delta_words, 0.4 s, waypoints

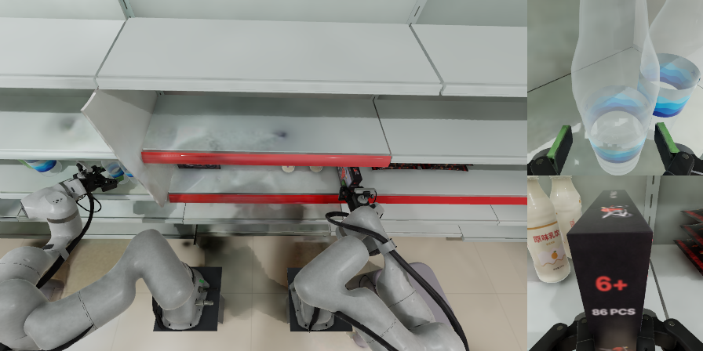R 414 1005 600, -8 19 98, 100 0 8, 33. L -641 988 635, 54 40 74, 81 0 -59, 86. Camera 1054, 2 84 53, 100 -2 0

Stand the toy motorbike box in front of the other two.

R close 33 L up 3 near 2 tipaway 0 close 1
